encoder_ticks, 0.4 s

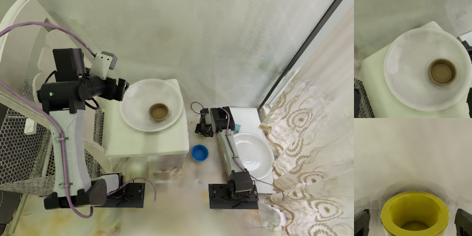R joints 8 184 115 -15 2 24, 448 -194 16, 11 -3 -99, -27 -96 0, 72. L joints 7 72 103 -74 21 18, 291 224 748, 71 -27 -65, -35 -94 0, 90. Camera -132 20 1257, 49 -2 -87, 1 -100 2
2142,4136,3353,1874,2076,2319,72,2127,2870,3218,1200,2281,2254,90

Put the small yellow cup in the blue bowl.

2142,4139,3355,1871,2077,2319,34,2127,2870,3218,1200,2281,2254,90
